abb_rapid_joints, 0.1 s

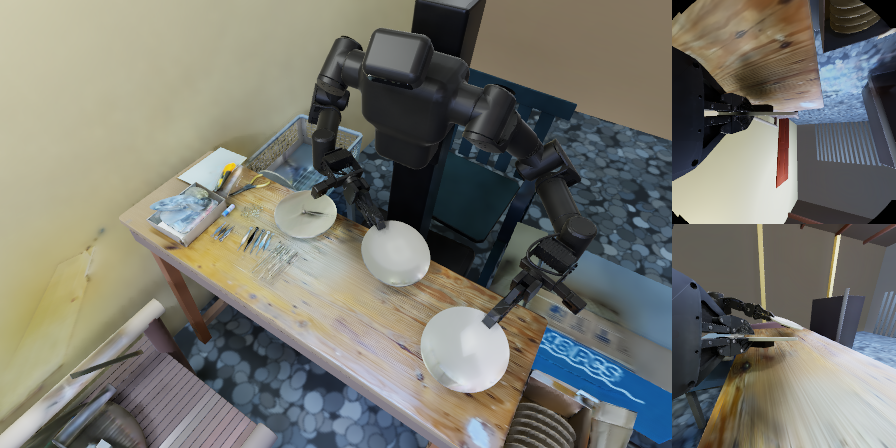R joints 36 -26 14 -141 -101 38 -21, 216 59 414, 38 87 -31, -8 -30 -95, 7. L joints 39 23 49 -108 133 53 16, 329 437 412, 90 -28 -32, 31 -10 95, 7. Camera 950 409 1343, -54 -37 -75, -56 83 0
T_ROB_R: MoveAbsJ [35.6,-25.6,13.7,-140.7,-100.9,37.9,-21.3], vmax, fine, tool0;
T_ROB_R: g_MoveTo 7.1;
T_ROB_L: MoveAbsJ [39.2,22.7,49.3,-108.0,132.9,52.6,16.2], vmax, fine, tool0;
T_ROB_L: g_MoveTo 7.1;

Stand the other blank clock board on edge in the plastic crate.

T_ROB_R: MoveAbsJ [43.7,-29.9,6.3,-143.0,-98.4,37.7,-11.8], vmax, fine, tool0;
T_ROB_R: g_MoveTo 0.0;
T_ROB_L: MoveAbsJ [39.5,22.0,48.8,-109.3,132.7,52.9,16.3], vmax, fine, tool0;
T_ROB_L: g_MoveTo 0.0;
